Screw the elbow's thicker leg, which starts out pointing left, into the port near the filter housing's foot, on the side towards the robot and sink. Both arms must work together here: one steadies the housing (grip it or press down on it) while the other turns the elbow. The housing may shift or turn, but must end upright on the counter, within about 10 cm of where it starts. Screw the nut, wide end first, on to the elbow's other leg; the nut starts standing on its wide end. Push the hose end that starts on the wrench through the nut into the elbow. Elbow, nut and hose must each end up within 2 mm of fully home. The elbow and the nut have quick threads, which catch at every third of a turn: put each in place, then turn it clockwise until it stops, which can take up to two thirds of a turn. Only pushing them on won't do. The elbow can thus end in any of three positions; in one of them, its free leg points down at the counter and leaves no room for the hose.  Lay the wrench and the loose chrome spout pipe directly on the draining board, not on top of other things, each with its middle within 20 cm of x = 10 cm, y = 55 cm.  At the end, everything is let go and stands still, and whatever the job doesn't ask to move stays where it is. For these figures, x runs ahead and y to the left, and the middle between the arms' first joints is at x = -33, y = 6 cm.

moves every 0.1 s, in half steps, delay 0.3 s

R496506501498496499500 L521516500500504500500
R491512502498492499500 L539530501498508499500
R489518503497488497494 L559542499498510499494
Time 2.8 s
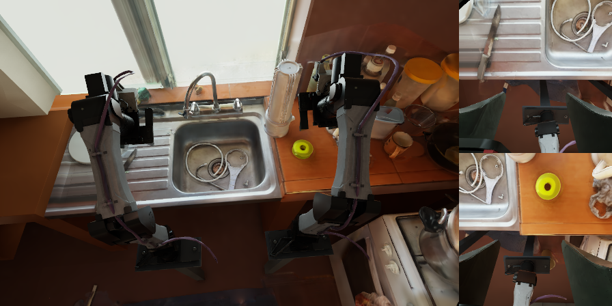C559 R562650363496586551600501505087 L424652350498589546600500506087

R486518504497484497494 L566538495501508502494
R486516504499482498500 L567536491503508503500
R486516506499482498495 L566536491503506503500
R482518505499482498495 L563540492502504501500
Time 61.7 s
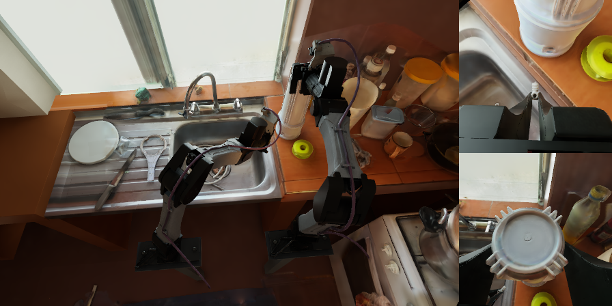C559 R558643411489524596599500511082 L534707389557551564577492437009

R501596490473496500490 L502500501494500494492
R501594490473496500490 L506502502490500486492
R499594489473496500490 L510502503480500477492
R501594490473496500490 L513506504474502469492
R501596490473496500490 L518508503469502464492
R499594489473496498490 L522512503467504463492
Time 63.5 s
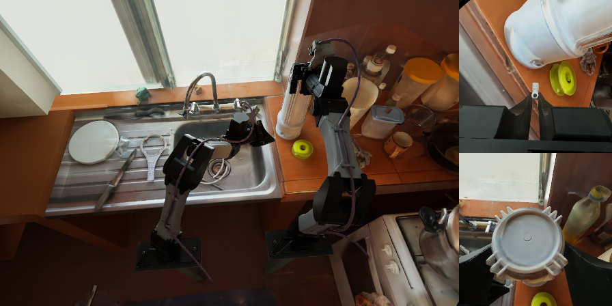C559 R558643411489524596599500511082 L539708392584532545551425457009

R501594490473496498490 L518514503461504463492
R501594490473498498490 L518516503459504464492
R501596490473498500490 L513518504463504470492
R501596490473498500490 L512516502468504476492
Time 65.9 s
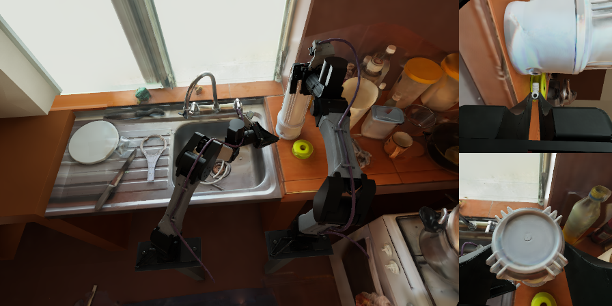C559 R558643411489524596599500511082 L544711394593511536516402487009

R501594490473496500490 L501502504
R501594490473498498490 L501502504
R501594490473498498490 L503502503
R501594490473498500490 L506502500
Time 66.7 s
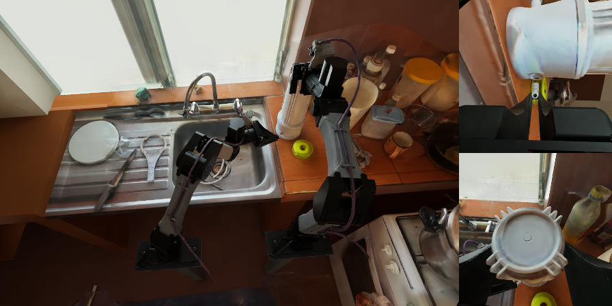C559 R558643411489524596599500511082 L544711395593511536516402487009

R501594490473498500490 L505502497
R501594490473498500490 L505502497
R501594490473498500490 L503502497
R501594490473498498490
R501594490473498500490
R501594490473498500490 L500500500
R501594490473498500490 L501500502
R501594490473498498490
R501594490473498500490 L501498502
R501594490473498500490 L503498503
R501594490473498500490 L503498503
R501594490473498500490 L503498503
R501594490473498500490 L503500503
R501594490473498500490 L503500503
R501594490473498500490 L505500504
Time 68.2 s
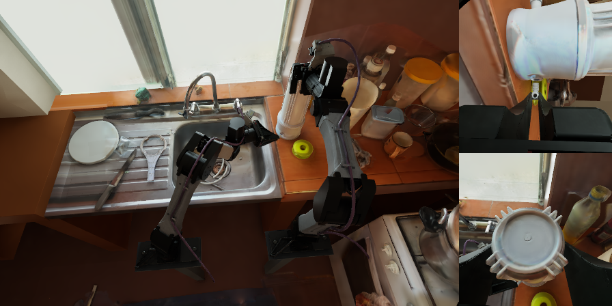C559 R558643411489524596599500511082 L545711396593511536516402487009

R501594490473498500490 L505500506
R501594490473498498490 L506500506
R501594490473498500490 L504500507
R501594490473498500490 L504500507
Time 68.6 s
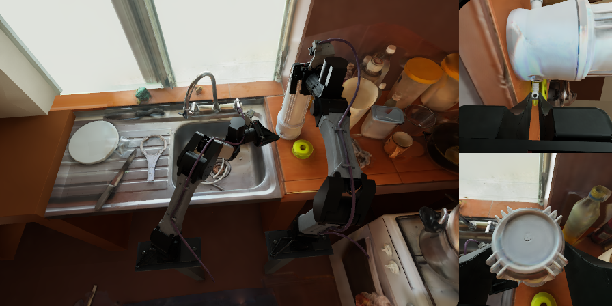C559 R558643411489524596599500511082 L545711396593511535516402487009

R501594490473498500490 L503500505
R501594490473498498490 L501502504
R501594490473498498490
R501596490473498500490
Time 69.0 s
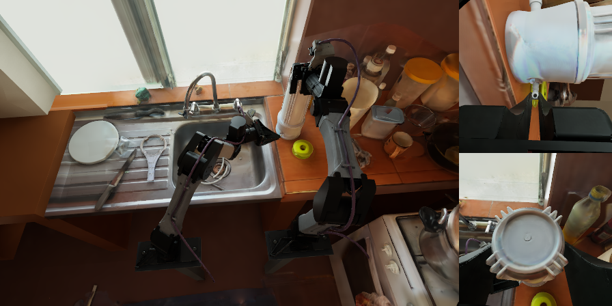C559 R558643411489524596599500511082 L546711397593511535516402487009

R501594490473496500490
R501594490473498500490
R501594490473498500490
R501594490473498498490
R501594490473498498490 L501500502503500503492
R501596490473498500490 L503500503505500506492
R501596490473498500490 L503500505510500509492
R501594490473498500490 L503500503514498515492
R499596489473498500490 L501500502521498521492
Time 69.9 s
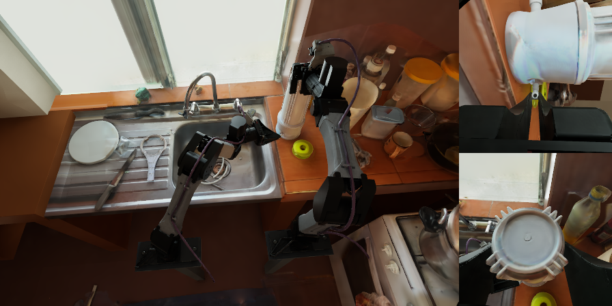C559 R558643411489524596599500511082 L546711397593511534517402487009

R499594489473498500490 L501498502525496527492
R499594489473498500490 L501500502531494530492
R499594489473498500490 L501500502532494531492
R499594489473498500490 L499502502534494531492
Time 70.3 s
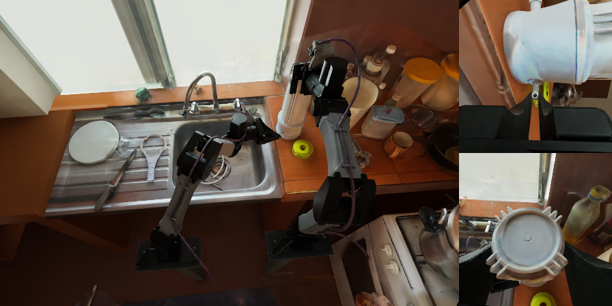C559 R559643411489524596599500511082 L546711397593516533522404483009

R499594489473498500490 L499502502534494531492
R499594489473498500490 L499502502534496533492
R499594489473498500490 L499504502534496533492
R499594489473498500490 L499504502534496533492
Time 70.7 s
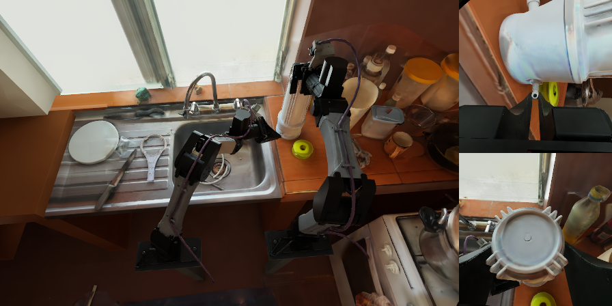C559 R559643411489524596599500511082 L546710397591524535534410472009

R499594489473498500490 L499504502534496533492
R499594489473498500490 L499504502533496535492
R499594489473498500490 L499504502533496535492
R499594489473498500490 L499504502533496535492
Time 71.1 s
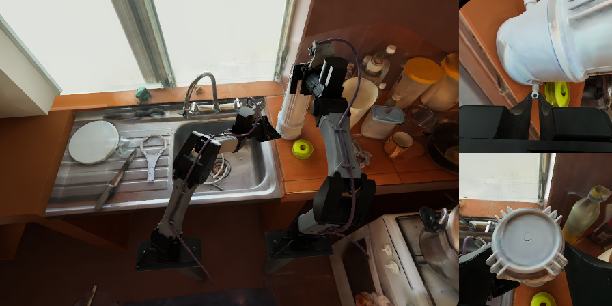C559 R559643411489524596599500511082 L546710397587532538546421461009

R499594489473498500490 L498504501533496535492
R499596489473498500490 L498504501533496535492
R499594489473498500490 L498504501533496535492
R499596489473498500490 L498504501531496535492
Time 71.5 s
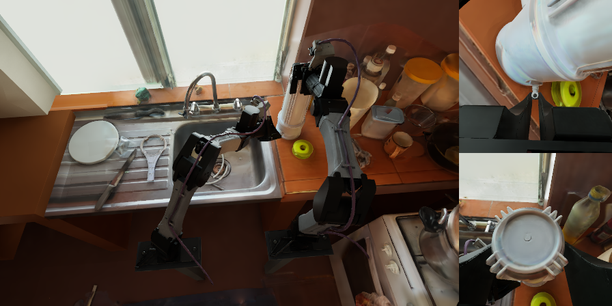C559 R559643411489524596599500511082 L547710397582539543557434451009

R499594489473496500490 L498504501531496535492
R499596489473498500490 L496504501531496535492
R499594489473498500490 L496506501531496535492
R499596489473496500490 L494504500529496534492
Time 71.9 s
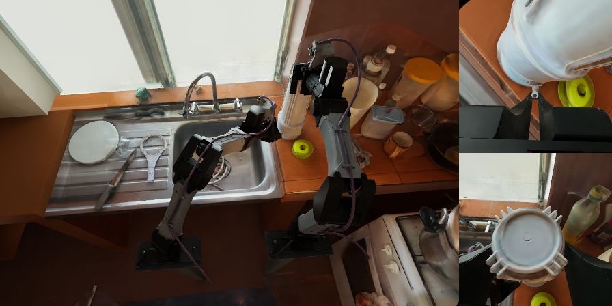C559 R559643411489524596599500511082 L547709397575545549566451443009

R499594489473496500490 L494504500529498534492
R499596489473496500490 L494506500529498534492
R497596489473496500490 L494506500529498536492
R497596489473496500490 L492506500527498535492
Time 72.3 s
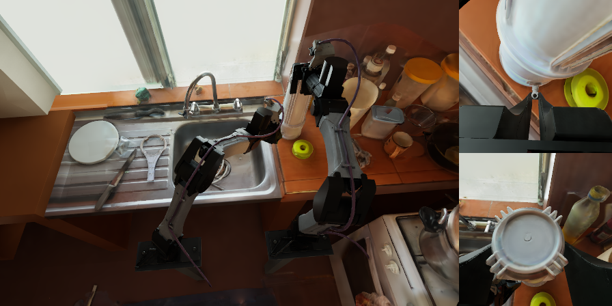C559 R559643411489524596599500511082 L548709397568548555572469438009

R497596489473496500490 L492506500527498533492
R497594489473496500490 L492506500527498533492
R497596489473496500490 L492506500527500533492
R497596489473496500490 L492506500526500533492
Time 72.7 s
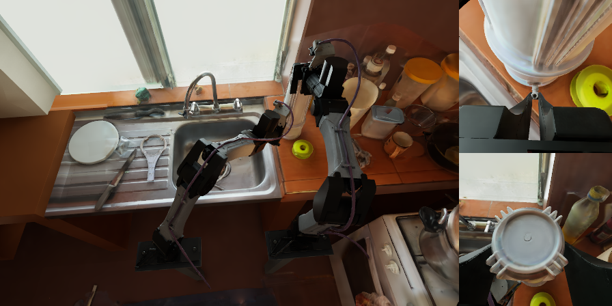C559 R559643411489524597599500511082 L548709397560550562576489435009

R497596489473496500490 L492506500526500533492
R497596489473496500490 L492506500525498535492
R497596489473496500490 L492506500525498535492
R497596489473496500490 L492506500525498535492
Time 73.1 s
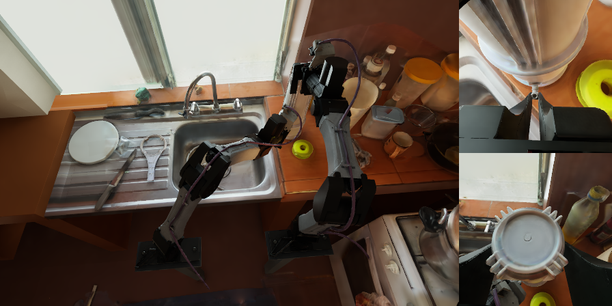C559 R559643411489524597599500511082 L548709397553550569576509435009

R497596489473496500490 L492506500526500533492
R497596489473496500490 L492506500526500533492
R497596489473496500490 L492506500526498533492
R497596489473496500490 L492506500524498532492
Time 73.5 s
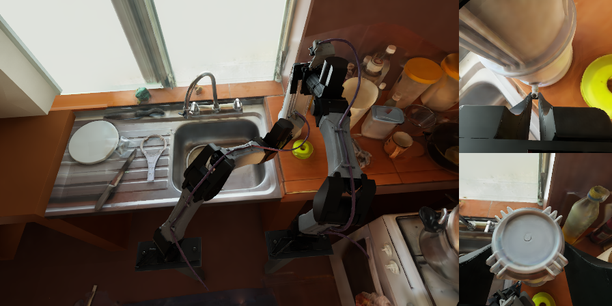C559 R559643411489524597599500511082 L549709396545548575573529438009

R497596489473496500490 L492506500522498530492
R497596489473496500490 L492506500519500527492
R497596489473496500490 L492506500517500526492
R497596489473496500490 L500500500500500500492
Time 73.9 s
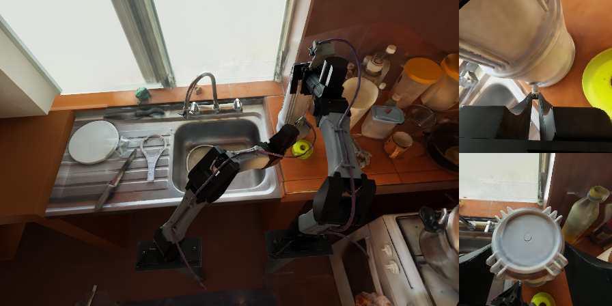C559 R559643411489524596599500511082 L549709396538544581567547443009

R497596489473496500490 L500500500500500500492
R497596489473496500490
R497596489473496500490
R496572493479498500490 L500500500500502500514
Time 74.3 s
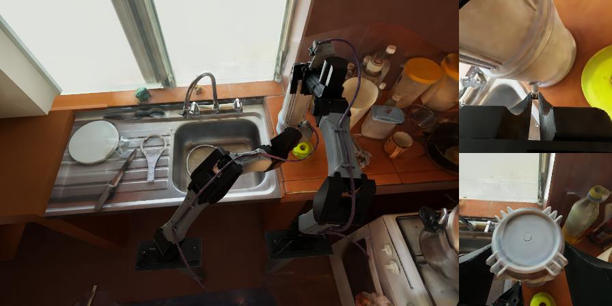C559 R559643411489524596599500511082 L549709396535542584565554446009

R494548494487498500490 L500500500500502500514
R495526496494498500490 L495500490500502500511
R496506499498500499490 L487500481
R499504498 L468492461497496497500
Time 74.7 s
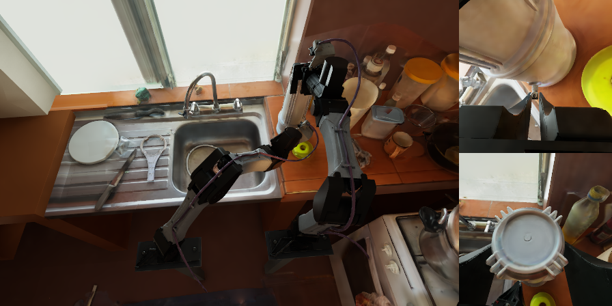C559 R559643411489524596599500511082 L549709396535542584565553446016

R499504498 L449480441493490496500
R499504498 L459458448496490493500
R499504498498500501514 L457448449496482486500
R499504498498500501506 L447442446495476482500
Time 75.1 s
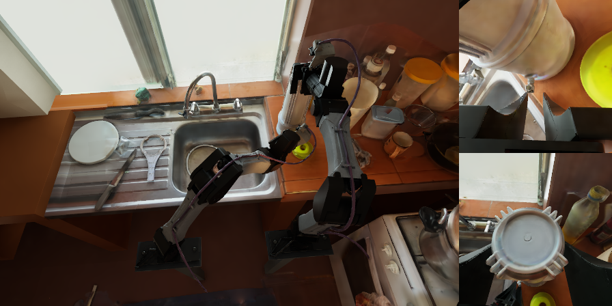C559 R559643411489524596599500511082 L546712393534544583564554445021

R499504498498500501505 L442436445494472479500
R500498494 L434432457495468475500
R503494489 L423438466495464474500
R504492487 L427454474494468477500
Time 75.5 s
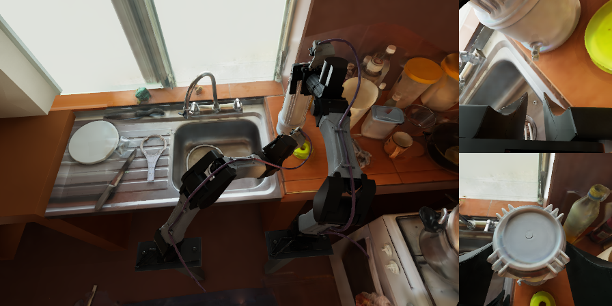C559 R559644411489525596599500511086 L538710385527549583568551448021

R503484478 L422462476492466477500
R504478468 L412466480492464477500
R504474466 L417466485494466477500
R503474461 L414464487495464475500
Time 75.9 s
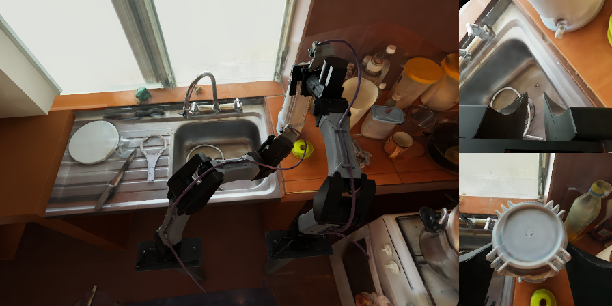C559 R559645410489527596599500511086 L529705380518551584578544456021

R502482459 L412466482495464475500
R500492465 L420470482496468478500
R500500452 L417470483496466478500
R500510439 L410472479494464477500
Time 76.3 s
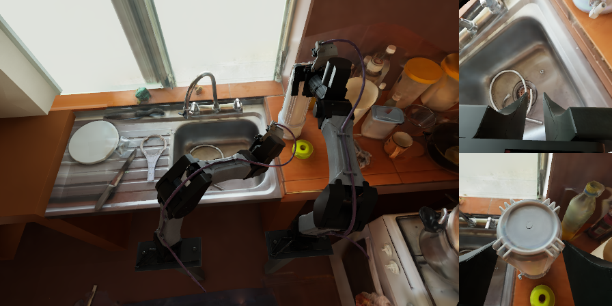C559 R560641407490525596599499510086 L517704377508556582587537466021

R499514441 L418474481496466480500
R481522444496498501500 L418472481496466478505
R464538445493500502500 L415476478494464477505
R466546452491502503500 L422480481496468480500
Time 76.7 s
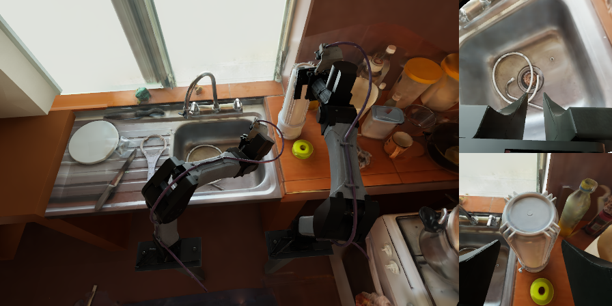C559 R560638400491524597600499510086 L505703374499561579593530478021

R455554468489510503486 L431480481496470478500
R448562478486516504486 L434484478496472480500
R440574484484520506491 L427486474494470479500
R471558487486522504500 L448486480497478482500
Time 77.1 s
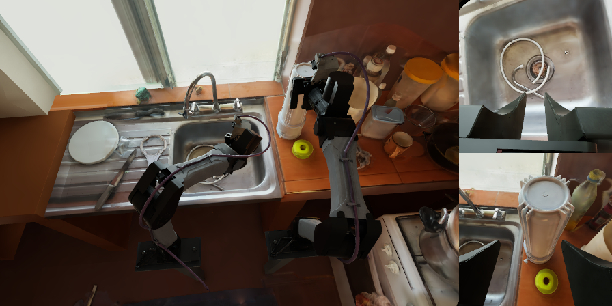C559 R555640392489525596599498512084 L492700372489564576597524493026

R474554488488524505489 L448488480497478482500
R466560488488526505489 L442490476495478482500
R448574486484524506494 L428490474493474481500
R469564491486522504500 L448488478496480484500
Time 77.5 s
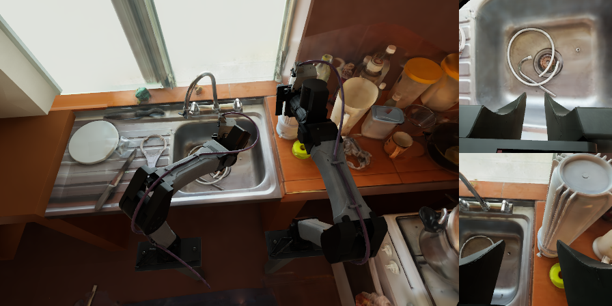C559 R544647390492530595600499509070 L483699370483568571598519505026

R473568494484524504489 L451490477496480484500
R463574491484526504489 L444496472493478483500
R447580490482526503494 L431494473493474483500
R467566490486524504500 L449492476496480484500
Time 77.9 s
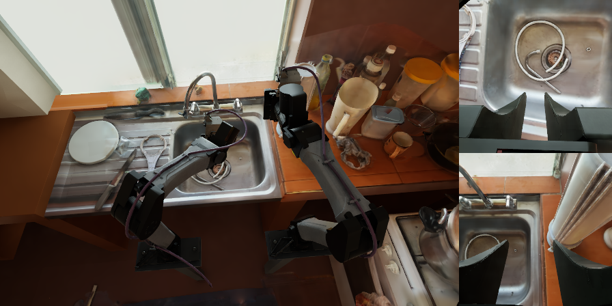C559 R535652389498534594600500502060 L474698368479572566598514516026

R471562493488524505489 L451492475496480484500
R466558494490526505489 L444496471492478485500
R450568493488524505494 L430496470493472483500
R468546496494522505500 L453494477496480486500
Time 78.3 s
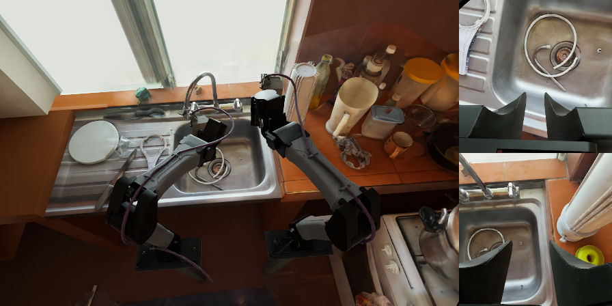C559 R525661388504541591600500496049 L465697366475576560596510526026

R482540505500522506500 L455492476496480486500
R490546512502520507500 L450494472494480486500
R485568516498518506500 L437490473494474484500
R488590513493516504494 L437484475497474482505
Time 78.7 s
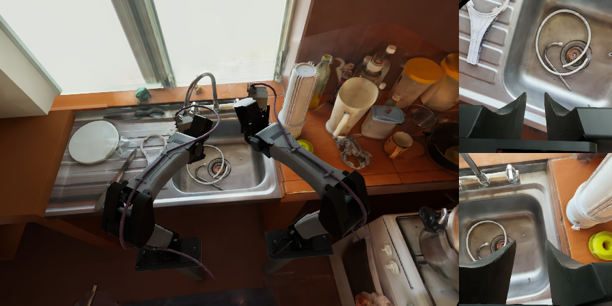C559 R518672386511548587599498489041 L456697363472580552592508537026

R493606508491516502494 L440484476497474482505
R498612506489516501500 L442482478499474483500
R502588499492512500500 L462480486502482486500
R504588499492512500500 L475476494506486487500
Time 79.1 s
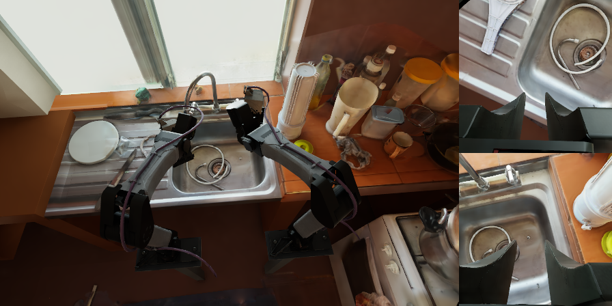C559 R514679390515548586598502482037 L444698359469585542587507549029

R503590503494514500500 L482474497508490488500
R505608506490514499500 L476474495507488490500
R509594497489512497500 L485476495507492492500
R509590497490512497495 L494476500508496494500
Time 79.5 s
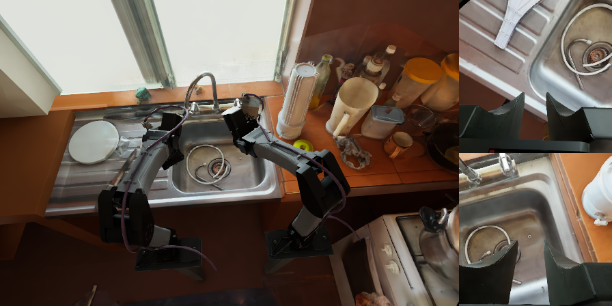C559 R512691393518551584598502478036 L437698357469589535581506558030

R506588502494514500495 L499476502510498495500
R505604504492516500500 L500478500509498497500
R509588497490514499500 L498478499509498497500
R509580498494514500500 L498478499509498497500
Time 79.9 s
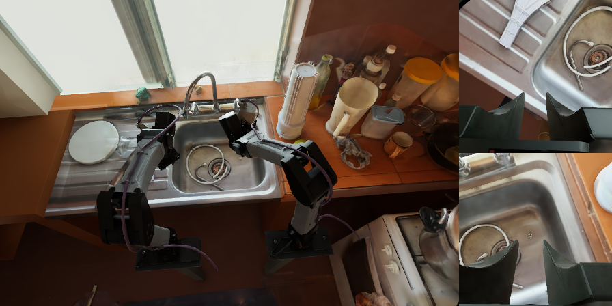C559 R511703395521554582597501474033 L435698356470590533579504561030

R505578506498514501500 L500482500507498498500
R502592509496514501500 L500488500
R505572506494512500500 L500496500
R503564509499510502500
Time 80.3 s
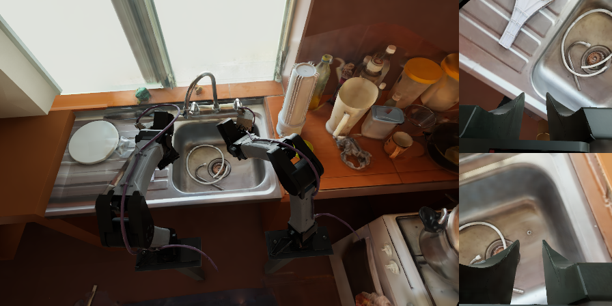C559 R510716396524558578596500470031 L434696356471589535579502562030

R497560518505508504500
R500580515503506503500
R509568505498506499500
R512566502499506498500
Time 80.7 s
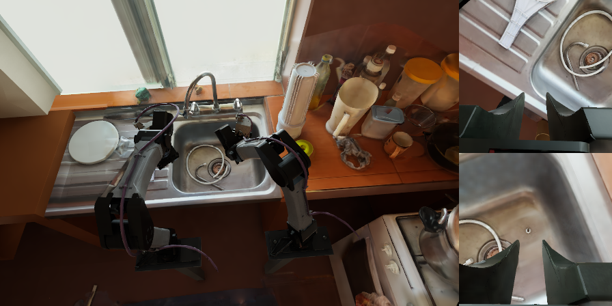C559 R509729398527560575595499468031 L435695356471589536579501562030

R510562507502506501500
R513566506500506500500
R516562503499506498500
R513548506500506500500
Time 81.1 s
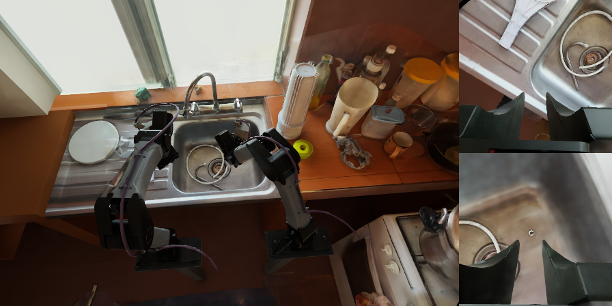C559 R508739399526560576595499468031 L434695356471589536579501562030

R511530505
R513526504
R511524505
R511528503
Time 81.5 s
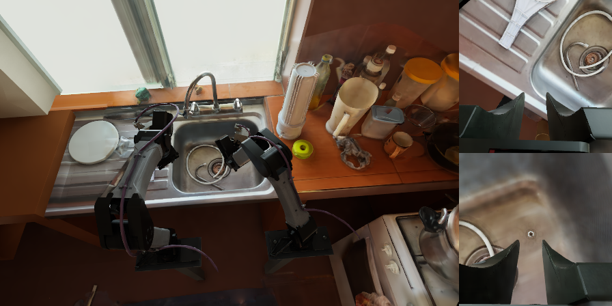C559 R508748400527560575594499467031 L434695356471589536579501562030

R512530502
R512528502
R512528502
R512524502
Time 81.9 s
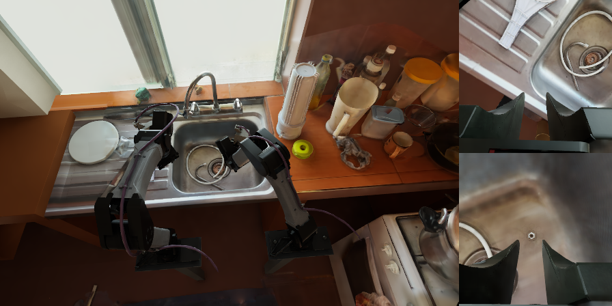C559 R508751400527560575594499467031 L434695356471589536579501562030

R512518502
R510512501
R510510501
R511510499
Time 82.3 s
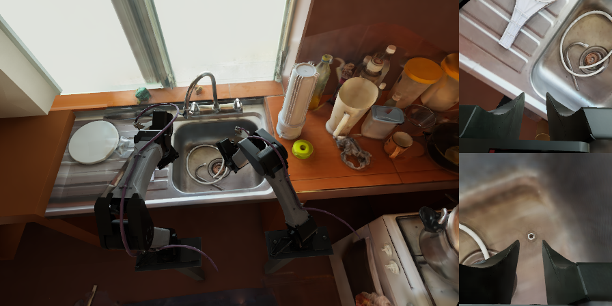C559 R508754401527560575594499467031 L434695356471589536578501562030

R511510497
R511510497
R509506497
R507506498
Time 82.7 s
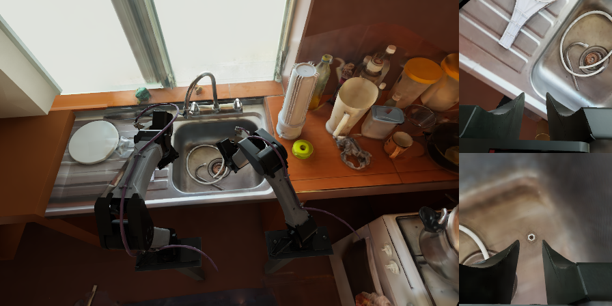C559 R508754401527560575594499466031 L434695356471589536578501562030

R505504497
R504504495
R503502497
R503502497
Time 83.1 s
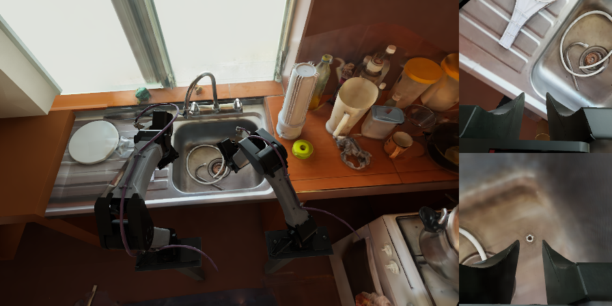C559 R509755401528560575594499466031 L434695356471589536578501562030

R503502497
R503500497
R503500497
R503502497
R503502497
R501502496
R501502496
hold
R500508500
R499516504
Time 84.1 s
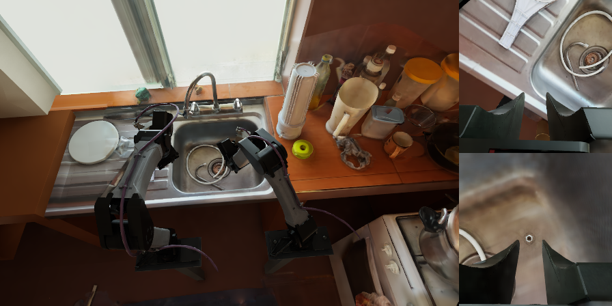C559 R509755401528560575594499465031 L434695356471589536578501562030

R497528510
R495532515
R492522520
R486508527
R482502530505498504500
R483502528505498504500
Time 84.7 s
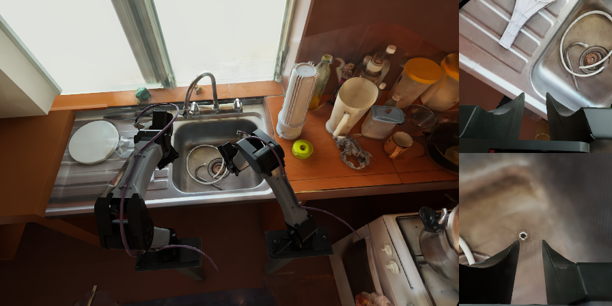C559 R511761400530561573594497465031 L434695356471589536578501562030

R487506523
R487506521
R485502521
R485500521
